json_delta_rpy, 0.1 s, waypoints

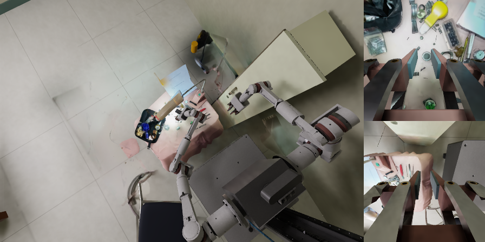R 409 -194 283, 1 9 -100, -100 0 -1, 19. L 634 61 45, 35 14 -92, 41 -91 1, 25. Camera 305 258 1436, 19 -14 -97, -57 -82 0

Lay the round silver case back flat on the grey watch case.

{"right": {"position": {"x": 0.1, "y": -0.4, "z": 0.5}, "rotation": {"roll": 0.8, "pitch": 0.0, "yaw": 0.0}, "grip": 0.26}, "left": {"position": {"x": 1.1, "y": 1.6, "z": -2.0}, "rotation": {"roll": 0.2, "pitch": 0.8, "yaw": -0.2}, "grip": 0.35}}
